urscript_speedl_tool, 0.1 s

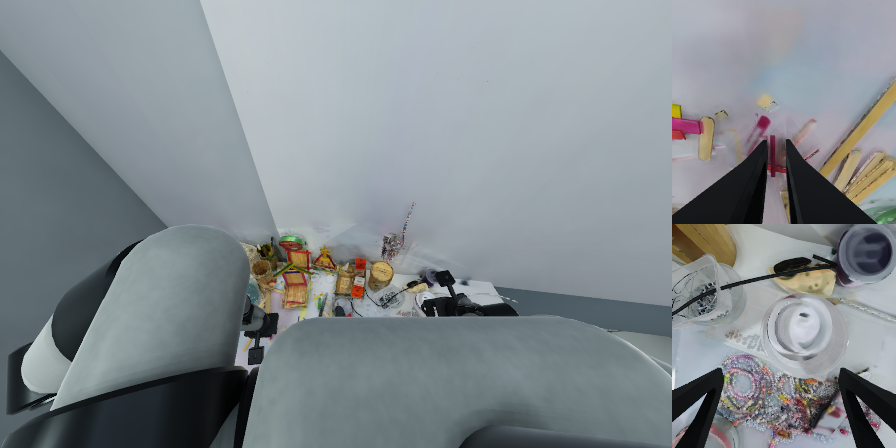R 336 644 239, -8 89 44, 98 0 18, 89. L -248 772 194, -1 100 0, -100 -1 -9, 13. Base. Camera 788, 0 72 69, 100 0 0

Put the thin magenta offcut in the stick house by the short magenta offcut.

speedl(in_tool([0.000, 0.000, 0.000, 0.00, 0.00, 0.00]), a=5) # right
rq_move(2) # right
speedl(in_tool([0.001, -0.014, 0.014, 0.03, 0.01, 0.02]), a=5) # left
rq_move(215) # left
set_base([0.000, 0.000, 0.00])
